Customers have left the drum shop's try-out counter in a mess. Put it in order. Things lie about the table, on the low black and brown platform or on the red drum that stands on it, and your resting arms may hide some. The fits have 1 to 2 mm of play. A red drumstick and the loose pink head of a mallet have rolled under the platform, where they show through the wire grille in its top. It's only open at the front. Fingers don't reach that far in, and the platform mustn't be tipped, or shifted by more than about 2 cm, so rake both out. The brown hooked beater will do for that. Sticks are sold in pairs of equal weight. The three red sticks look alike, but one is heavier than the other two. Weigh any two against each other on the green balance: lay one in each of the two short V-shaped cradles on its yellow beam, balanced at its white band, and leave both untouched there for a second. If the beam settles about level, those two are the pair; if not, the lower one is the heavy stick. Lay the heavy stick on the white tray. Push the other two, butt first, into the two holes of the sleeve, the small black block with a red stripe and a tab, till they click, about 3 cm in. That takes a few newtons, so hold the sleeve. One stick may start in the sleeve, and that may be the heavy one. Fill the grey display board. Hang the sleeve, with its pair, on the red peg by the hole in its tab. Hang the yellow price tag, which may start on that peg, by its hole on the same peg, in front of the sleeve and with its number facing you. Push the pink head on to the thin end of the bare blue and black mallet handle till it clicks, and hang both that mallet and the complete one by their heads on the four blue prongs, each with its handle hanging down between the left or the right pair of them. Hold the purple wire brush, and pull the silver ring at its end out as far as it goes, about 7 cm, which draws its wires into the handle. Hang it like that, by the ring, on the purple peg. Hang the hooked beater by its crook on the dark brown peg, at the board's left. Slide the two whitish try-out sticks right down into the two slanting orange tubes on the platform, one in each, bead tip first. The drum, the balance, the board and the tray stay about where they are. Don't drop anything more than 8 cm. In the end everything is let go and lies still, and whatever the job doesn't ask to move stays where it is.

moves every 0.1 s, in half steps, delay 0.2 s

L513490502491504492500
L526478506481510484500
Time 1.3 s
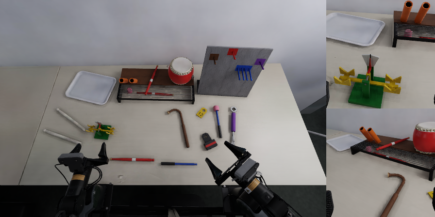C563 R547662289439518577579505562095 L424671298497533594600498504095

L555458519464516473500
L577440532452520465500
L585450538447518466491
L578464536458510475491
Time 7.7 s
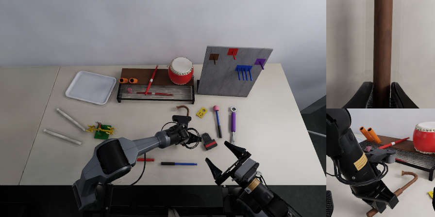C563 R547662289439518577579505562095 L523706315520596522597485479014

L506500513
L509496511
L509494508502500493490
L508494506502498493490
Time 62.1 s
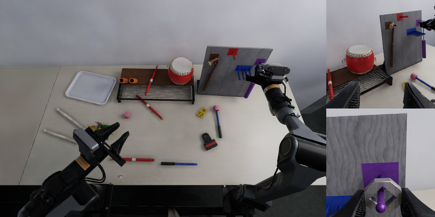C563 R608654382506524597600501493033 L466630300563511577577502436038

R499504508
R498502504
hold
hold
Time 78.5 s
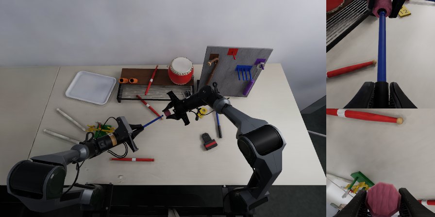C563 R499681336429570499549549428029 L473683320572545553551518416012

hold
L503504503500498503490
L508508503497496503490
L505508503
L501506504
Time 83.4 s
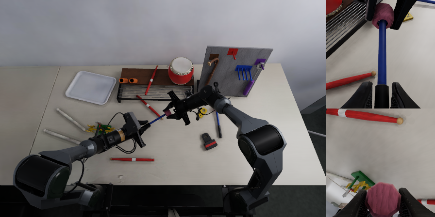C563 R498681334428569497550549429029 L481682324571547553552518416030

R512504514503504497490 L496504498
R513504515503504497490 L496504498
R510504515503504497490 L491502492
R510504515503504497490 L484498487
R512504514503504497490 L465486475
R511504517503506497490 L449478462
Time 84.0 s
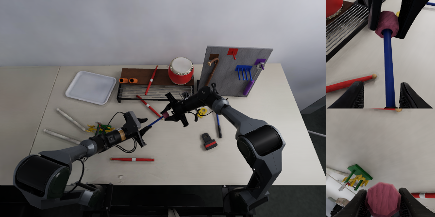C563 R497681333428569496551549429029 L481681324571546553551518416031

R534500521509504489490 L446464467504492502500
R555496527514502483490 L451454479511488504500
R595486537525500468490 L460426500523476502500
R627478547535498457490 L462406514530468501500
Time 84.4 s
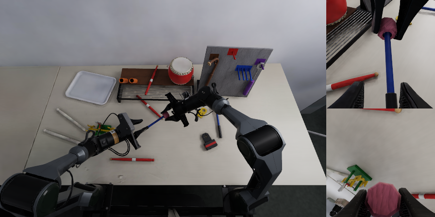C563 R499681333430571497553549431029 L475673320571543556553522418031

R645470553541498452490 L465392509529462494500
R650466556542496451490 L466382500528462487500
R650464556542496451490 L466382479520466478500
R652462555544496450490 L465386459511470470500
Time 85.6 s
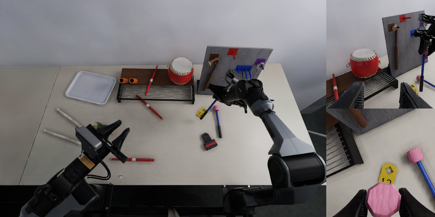C563 R563668351491590542590525465029 L467629301563510577577506437031

R642450555545492451490 L494506500
R632450553545492454490 L494508500
R601456551537492463490 L494508500
R574460547529494473490 L494508502
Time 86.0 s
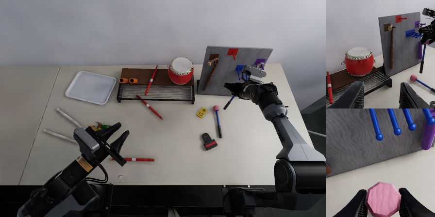C563 R585664358510580559596509472029 L467629300564510576577503436031

R545468540521496482490 L494508502
R529478533514498488490 L494508502
R520482530511498491490 L494508502
R516482528510498494490 L494508502
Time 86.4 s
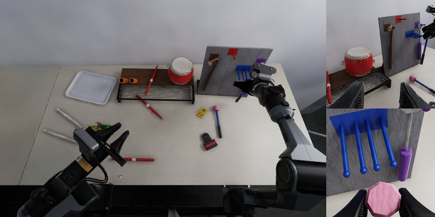C563 R593661362515574566597502475029 L467629300564510576577502436031

R515482524510498494490 L494508502
R515484521509500495490 L496508501
R514484520510500497490 L497508500
R514484520510500497490 L497508500
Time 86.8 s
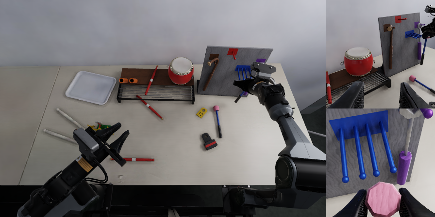C563 R593661363516573566597501476029 L467629299564510576577502436031

R516484518510500497490 L498506501
R514484520510500497490 L498506501
R514484520510500497490 L497506503
R513484518510500497490 L498506501
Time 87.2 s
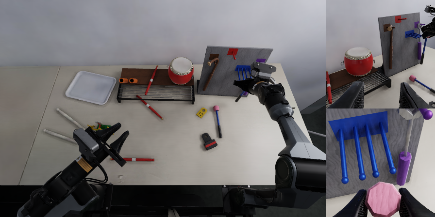C563 R593661363516573566597501476029 L467629299564510576577503436031

R513484518510500497490 L498506501
R513484518510500497490 L497506503
R513484518510500497490 L498506501
R513484518510500497490 L498506501
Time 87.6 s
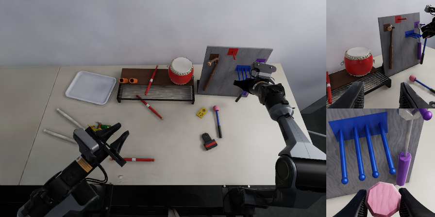C563 R593661363516573566597501476029 L467629299564510576576503436031

R513484518510500497490 L497506503
R510486515507500496490 L497506503
R509492511 L497506503
R505496506 L497506503
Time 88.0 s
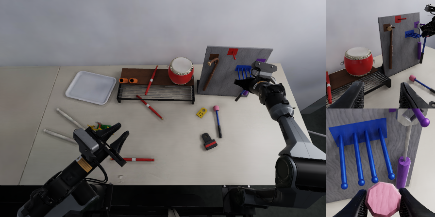C563 R594660365516571569597501476029 L467629299564510576577503436031

R503498503 L498506501
R503498503 L498506501
R503496503 L498506501
R503496503 L498506501
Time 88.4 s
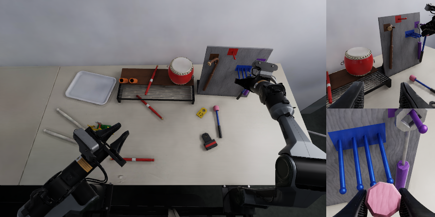C563 R595659365517571569597500476029 L467629299564510576577503436031

R503496503 L498506501
L498504501
L498504501
L498504501
hold
R506500510500502497490
R508500519499502493490
R508502528
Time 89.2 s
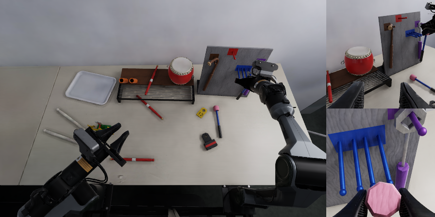C563 R595659366517570569597500476029 L467629300564511576577503436031

R503502529
R501504528
R499504527
R500504518
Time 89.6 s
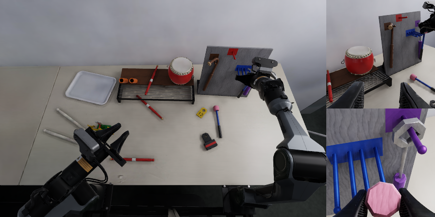C563 R596659371519569570597497476029 L467630300563511577577503436031

R500504513
R499506511
R499506511
R499506508
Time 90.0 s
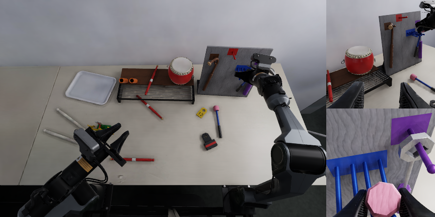C563 R597659375519569570597497476029 L467630300563511577577503436031

R497510505
R497516503
R497516500
R496512498
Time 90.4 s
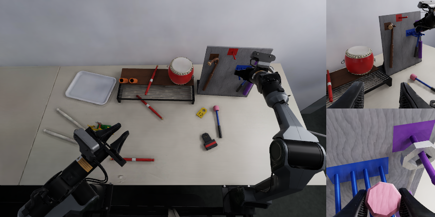C563 R597660377520569570597497476029 L467630300563511577577503436031

R496506498
R496504498
R496504498
R496504498
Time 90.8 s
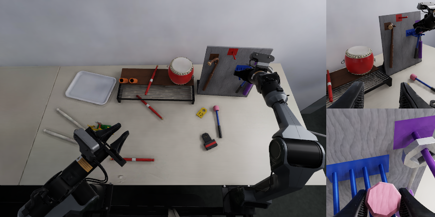C563 R597661377520570569597497476029 L467630300563511577577503436031

R497502497
R497502497
R497502497
R497502497
R497502497
R497502497
R497502497
R499502496
R500502497
R500502497
R497502497
R497502497
R499502496
R500502497
R500502497
R497502497
R497502497
R497502497
R500502497
R500502497
R499502496498500501514
R497502497498500501509
R497502497498500501507
R497502497
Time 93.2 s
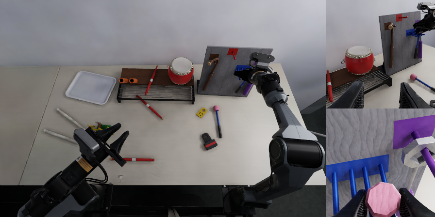C563 R597661377520570569597497475038 L467630300563511577577503436031

R497502497
R497502497
R496502498
R496502498
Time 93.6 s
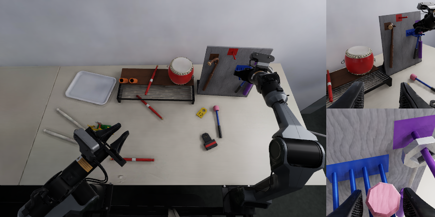C563 R597661377520570569597497475038 L467630300563511577577503436031

R497502497
R497502497
R497502497
R496502498
R490486479
R486468459
R479468442494500502500
R471474435490498503500
R456520430473492505500
R446560425461488507500
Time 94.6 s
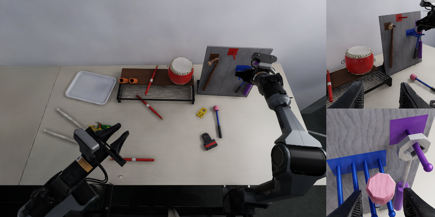C563 R595656371520570568597497475038 L467630300563511577577503436031

R434594420450484509500
R430608418442482510500
R429612416441482511500
R429620416440480509500
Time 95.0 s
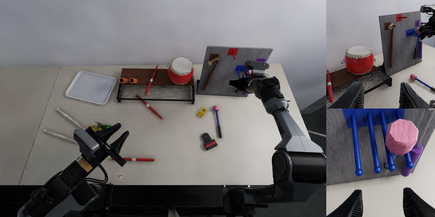C563 R586666360513584553598496483038 L467630300563511577577503436031

R427626415438480511500
R427624415437480509500
R438602424447484509500
R449584433454486508500
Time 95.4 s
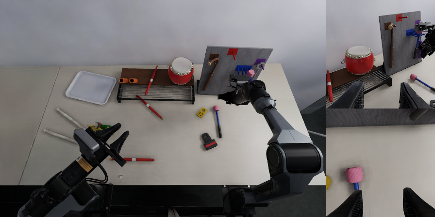C563 R576685349504597525600497495038 L467630300563511577577503436031

R464558449465490506500
R473542460474494504500
R484524472484496503500
R487512479490498503500
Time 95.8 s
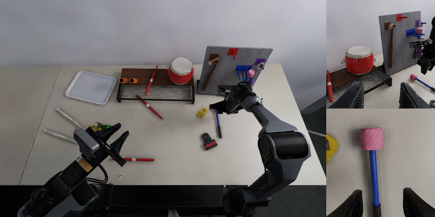C563 R569695342501600507600499501038 L467630300563511577577503436031

R492508481491498502500
R493508482491500502500
R493508482493500501500
R494506484493498501500
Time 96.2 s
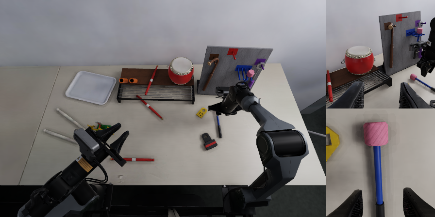C563 R569696342500600506600499502038 L467630300563511577577503436031

R494506484493498501500
R496506483491500502500
R494506484493500501500
R494506484493500501500
R494506484493500501500
R494506484494500502500
R494506484494500502500
R496506483493500501500
R496506483491500502500
R496506483491500502500
R494506484493500501500
R494506484494500502500
R495506485494500502500
R495506485493500501500
R496506483493500501500
R496506483493500501500
R494506484493500501500
R496506483493500501500
R496506483493500501500
R494534481494500502500
R493562480494500502500
R493576482494500502500
R494574487
R494562492
R494554492
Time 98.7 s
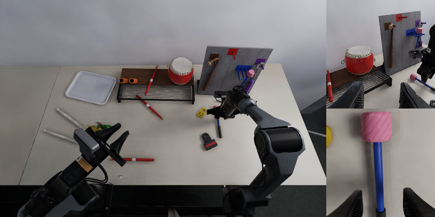C563 R569706340500600504600499502038 L467630300563511577577503436031

R495536491
R495520491
R497510490496500501463
R495508488496500501463
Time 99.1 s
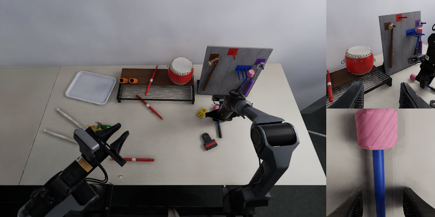C563 R568712340500600504600500502038 L467630300563511577577503436031

R495506488496500501478
R495506488496500501493
R495506488496500501493
R495506488496500501493
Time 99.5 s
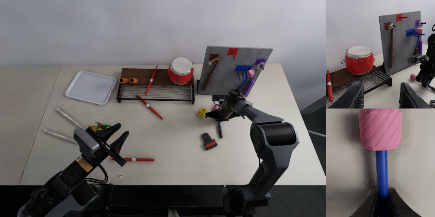C563 R568712340500600504600500502009 L467630300563511577577503436031

R495492491
R496478493
R499454496498500501493
R501430504504500502493
R508424519523502502493
R517432530537504503493
R530442535554506504493
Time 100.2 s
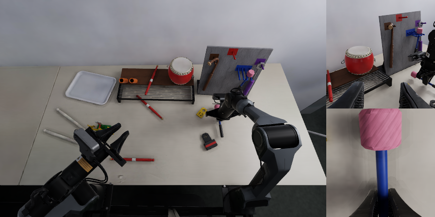C563 R568705340500600506600500502009 L467630300563511577577503436031

R541448542565506502493
R543440542574506500493
R544432539577506500493
R543418526580506498493
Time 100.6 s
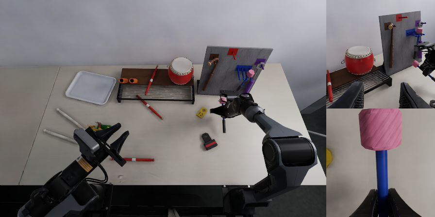C563 R573698345499593536600502498009 L467630300563511577577503436031

R544408518578506496493
R539404522578506496493
R539402530577506495493
R536412551573506493493
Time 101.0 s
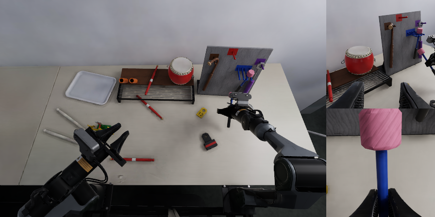C563 R580687348502571570600502496009 L467630300563511577577503436031

R534420568567506493493
R528442563549504493493
R522466550531502497493
R514478535517502499493
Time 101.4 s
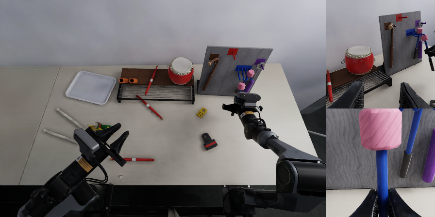C563 R584676357505543590600501494009 L467630300563511577577503436031

R511482528510502499493
R506484519507500499493
R505486515
R505488509
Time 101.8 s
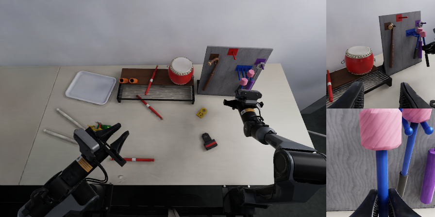C563 R586675361506538592600501493009 L467630300563511577577503436031

R505488509
R504488507
R504486507
R504486507
R504486507
R504486507
R504488507
R504488507
R504490505
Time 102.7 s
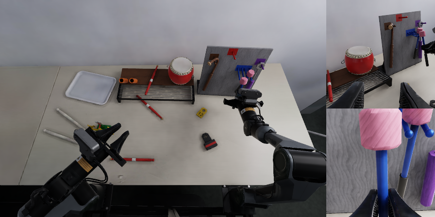C563 R586675362506538592600501493009 L467630300563511577577503436031

R503492503
R503492503
R503492503
R503492503
R503492503
R503492503
R503492503
R501494504
R501496502
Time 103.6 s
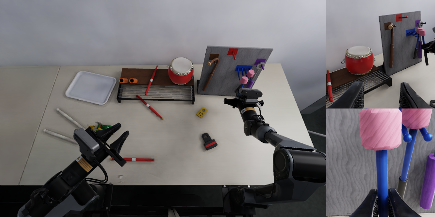C563 R586674362506537593600501493009 L467630300563511577577503436031

hold
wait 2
R499498511
R498496523
R500498531
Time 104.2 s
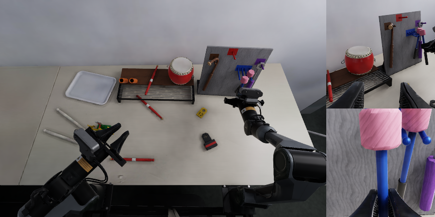C563 R587673363506536593600501493009 L467630300563511577577503436031

R499502533
R500508531
R501512528
R501512520
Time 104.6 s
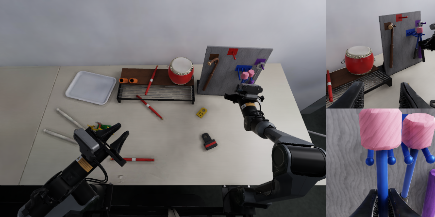C563 R587672369506534594600500493009 L467630300563511577577503436031

R500512516
R499512514
R497512515
R498512513
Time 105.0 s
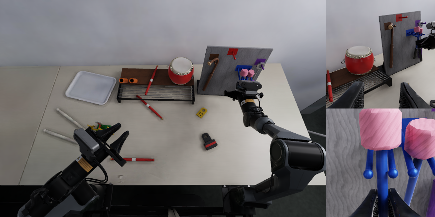C563 R587672372506534594600500493009 L467630300563511577577503436031

R499516508
R500522506
R500522503
R498514501
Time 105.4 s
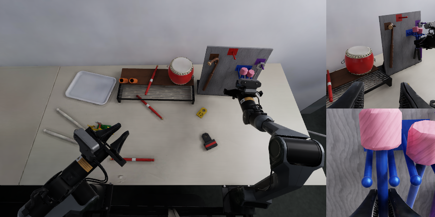C563 R588673374506535594600500493009 L467630300563511577577503436031

R497506500
R497502500
hold
R498502501500500500514 L501518507498498513500
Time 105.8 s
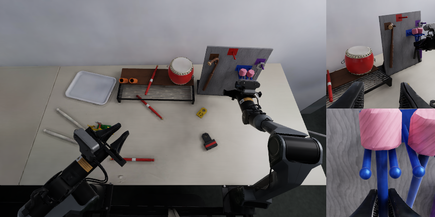C563 R588675374506536593600500493009 L467630300563511577577503436031

R498502501500500500509 L503536516494498524500
R497502500500500500505 L502572527486498546500
L502594533484500561500
R497504500 L496606529480504569500
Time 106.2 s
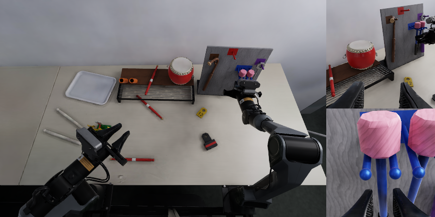C563 R588675374506535593600500493017 L467636302561520577577508437031

R497504500 L494608524477508569500
R497500484 L490606513476512568500
R496494467 L487604506474516565500
R490484445 L482600497472520563505
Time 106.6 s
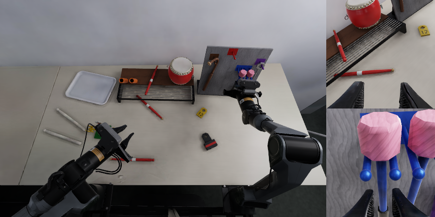C563 R588675374506535593600500493017 L466655306548552570567530432031

R486472431 L479598491470522560505
R462458430500492500500 L477596483466526558500
R440452433497486500500 L474592475463528555500
R413450432496480498500 L471586467460532552500
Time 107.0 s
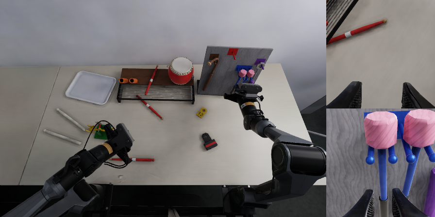C563 R586670365506534594600501494017 L463672304532578554546537419036

R398448429494474500500 L472582461458536549500
R394452419493472498500 L471576454454538545500
R398454411493472498500 L472568448453538540500
R403460401493470498500 L474554451456534532500
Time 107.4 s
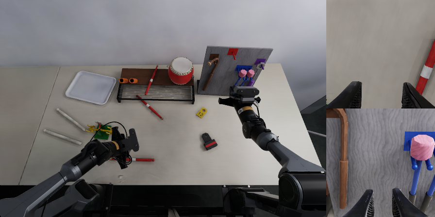C563 R570659355493533594600500508017 L458688298514595528519525405036

R408466395493468498500 L479540457463528524500
R418472386492468499500 L485524470473520515500
R422478377490466498500 L492514478481514511500
R431488370492464497500 L495506488488508505500
